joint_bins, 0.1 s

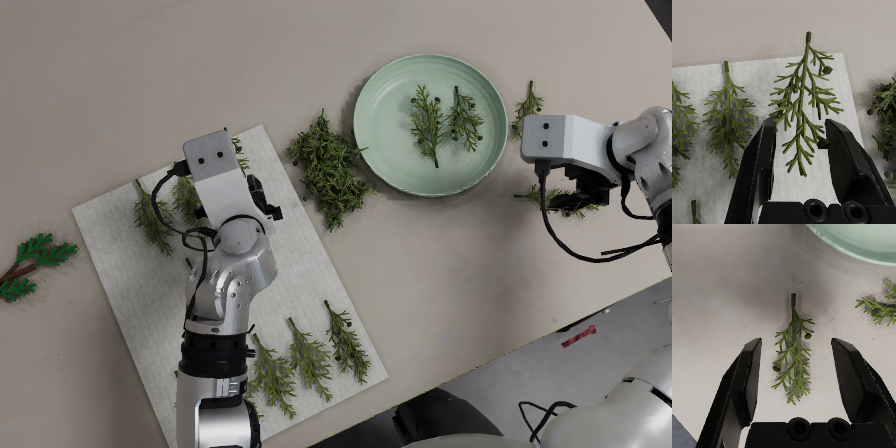R joints -47 -74 58 36 30 9 71, 288 -303 50, 18 34 -92, 87 -48 -1, 46. L joints -49 13 -17 19 -55 58 40, 426 51 58, 73 -11 -68, -11 -99 3, 31. Camera 89 54 926, 27 -11 -96, -36 -93 0

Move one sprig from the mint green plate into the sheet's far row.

128 128 128 128 128 128 128 145 128 125 130 132 129 126 135 0
